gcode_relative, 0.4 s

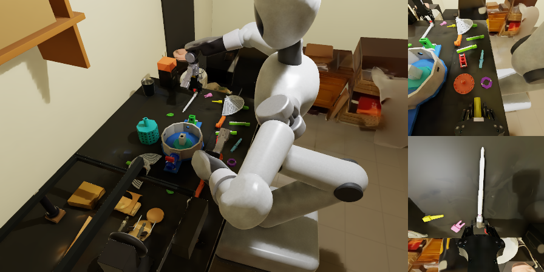R 494 -416 31, -1 -4 -100, 99 -11 -1, 33. L 200 131 32, -4 -58 -81, -100 8 -1, 34. Camera 44 879 976, 21 -69 -69, -96 -29 0

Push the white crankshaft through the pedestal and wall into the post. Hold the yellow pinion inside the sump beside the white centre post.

T1 G91 G1 X0.4 Y-1.0 Z-13.9 A0.0 B0.0 C0.0 S32.3
T2 G91 G1 X-0.2 Y-8.4 Z-12.5 A0.0 B0.0 C0.0 S34.4
